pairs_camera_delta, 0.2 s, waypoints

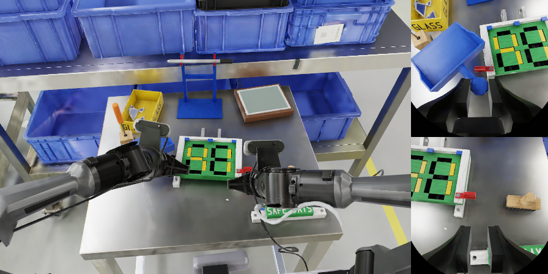R 127 103 762, 1 9 100, 100 -3 -1, 20. L -105 61 794, 11 7 99, 97 19 -12, 24. Camera 736, -2 -67 -75

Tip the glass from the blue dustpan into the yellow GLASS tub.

R: position x=+0 y=+0 z=+0 grip=-1 | L: position x=-26 y=+33 z=-3 rotation rx=-2.5 ry=-0.9 rz=+5.5 grip=-24
